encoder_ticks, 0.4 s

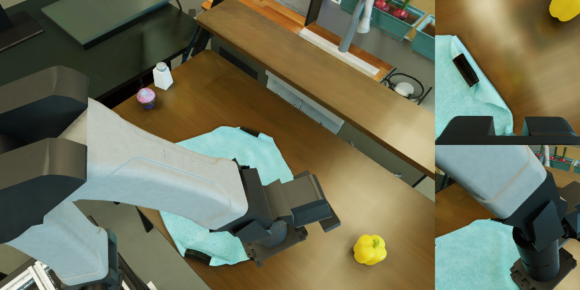R joints -30 90 41 -21 -4 -9, 236 -134 20, 33 -12 -93, -35 -94 0, 6. Camera 68 -212 619, 37 41 -83, 74 -67 0
1701,3074,2517,1813,2006,1942,6

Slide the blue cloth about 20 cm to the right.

1595,3151,2617,1791,1959,1821,0
